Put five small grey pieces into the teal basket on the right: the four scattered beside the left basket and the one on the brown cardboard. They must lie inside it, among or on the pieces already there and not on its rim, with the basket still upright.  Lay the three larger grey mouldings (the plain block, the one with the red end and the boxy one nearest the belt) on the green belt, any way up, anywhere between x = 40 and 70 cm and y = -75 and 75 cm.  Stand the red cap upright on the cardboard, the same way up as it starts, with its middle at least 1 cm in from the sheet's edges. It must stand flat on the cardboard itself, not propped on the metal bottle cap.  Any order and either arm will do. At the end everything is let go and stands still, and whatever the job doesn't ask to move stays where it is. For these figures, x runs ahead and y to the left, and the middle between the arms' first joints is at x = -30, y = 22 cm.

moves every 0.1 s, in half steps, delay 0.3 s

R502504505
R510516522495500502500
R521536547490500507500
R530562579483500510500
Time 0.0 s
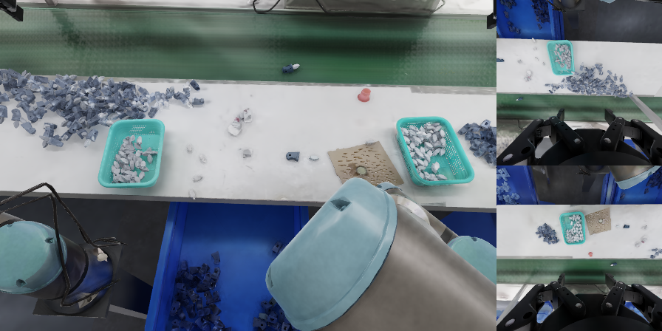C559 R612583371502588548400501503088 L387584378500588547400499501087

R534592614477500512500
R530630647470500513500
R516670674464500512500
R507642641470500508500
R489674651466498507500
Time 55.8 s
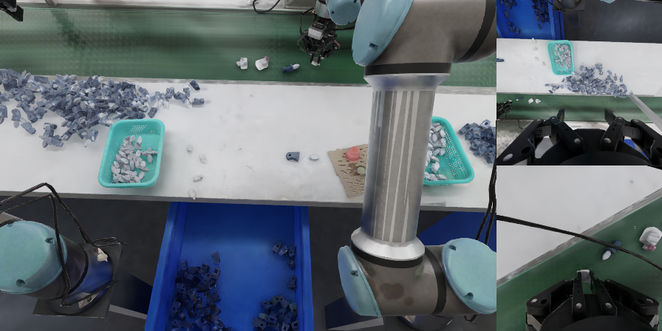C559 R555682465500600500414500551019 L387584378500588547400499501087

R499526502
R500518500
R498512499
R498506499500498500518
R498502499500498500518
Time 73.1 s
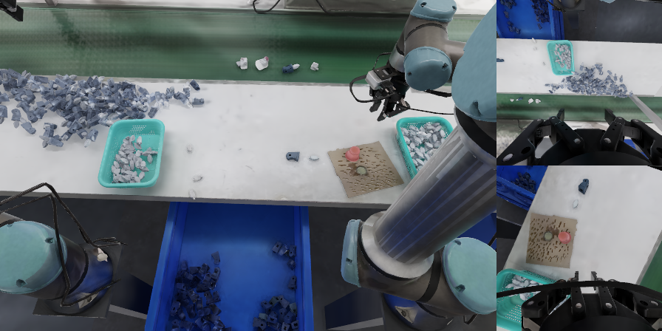C559 R583669396501600500460500592031 L387584378500588547400499501087

R272514486
R239518462
R218520435
R273518440
R249520414
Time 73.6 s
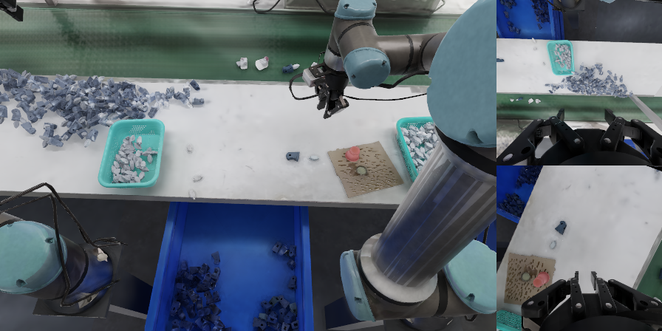C559 R549670397501600500460500592031 L387584378500588547400499501087

R241524388
R294520403
R283522379
R286524362
R332520385
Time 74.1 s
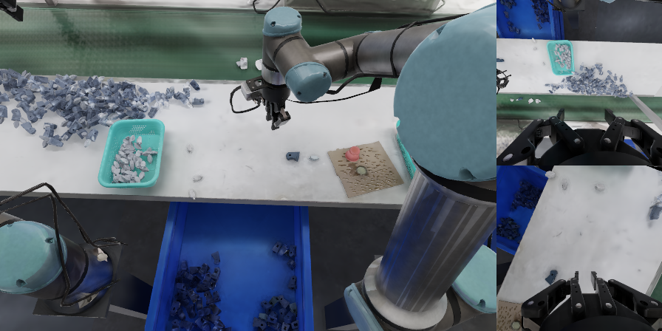C559 R508673385501600500460500592031 L387584378500588547400499501087

R332520370
R343520366
R353520364
R373520373
R404516400
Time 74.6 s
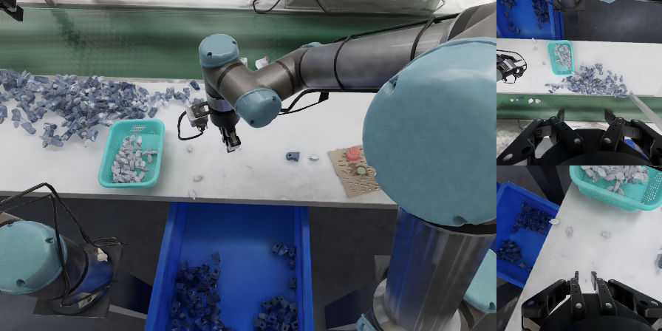C559 R480676367501600500460500592031 L387584378500588547400499501087

R439512431
R465508460
R481504478
R491504490
R496502494
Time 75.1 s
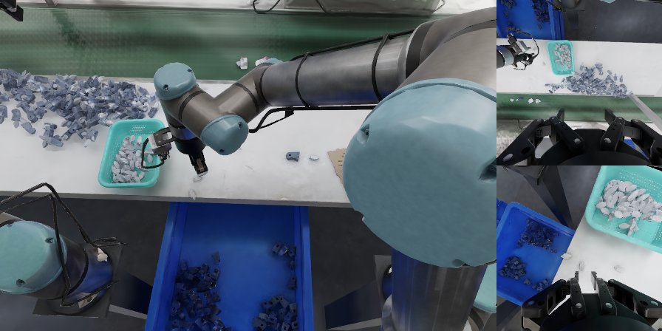C559 R464678352501600500460500592031 L387584378500588547400499501087

R497502497
R499502497
hold
hold
hold
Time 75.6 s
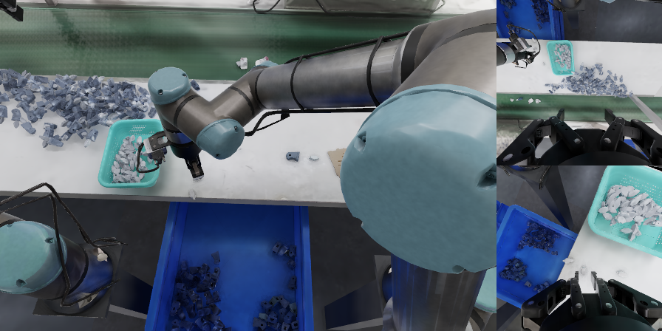C559 R463679351501600500460501592031 L387584378500588547400499501087

hold
R500510500
R498518499
R496528498
R496534498
R496538498
R498538499
R499534497
R501530498
R501522498502502501470
